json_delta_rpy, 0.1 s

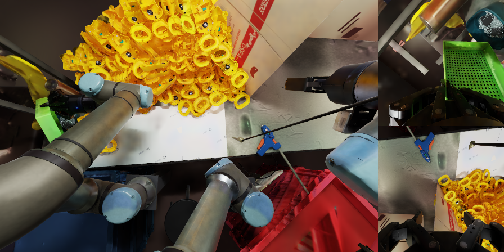R 373 -304 430, 47 1 -88, -1 100 1, 88. L 364 585 239, -8 100 1, -74 -5 -67, 4. Camera 173 -6 810, 20 2 -98, 2 -100 -2

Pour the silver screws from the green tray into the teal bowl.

{"left": {"position": {"x": -1.9, "y": -9.0, "z": 8.1}, "rotation": {"roll": -3.3, "pitch": 0.9, "yaw": -0.9}, "grip": 0.00}}
